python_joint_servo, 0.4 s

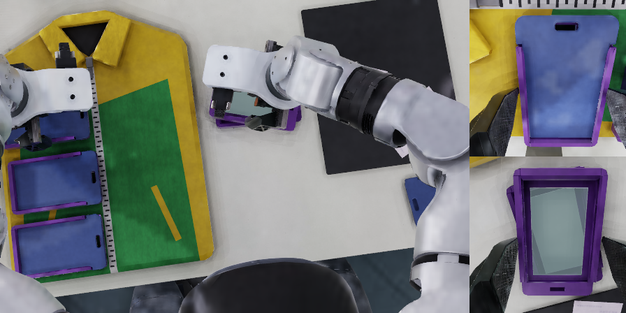R joints -80 -32 87 24 55 47 27, 310 -40 32, 9 27 -96, 95 -31 0, 66. L joints -78 52 -101 46 -29 -1 -58, 320 223 37, 0 -11 -99, -100 -1 0, 66. Camera 93 17 987, 15 -2 -99, -14 -99 0
right.servo_j([-1.405, -0.553, 1.512, 0.410, 0.961, 0.815, 0.466])
right.gripper.move(0.066)
left.servo_j([-1.365, 0.912, -1.770, 0.797, -0.511, -0.011, -1.016])
left.gripper.move(0.066)

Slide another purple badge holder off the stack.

right.servo_j([-1.396, -0.558, 1.515, 0.396, 0.963, 0.821, 0.450])
right.gripper.move(0.052)
left.servo_j([-1.359, 0.898, -1.770, 0.814, -0.511, -0.015, -1.023])
left.gripper.move(0.081)
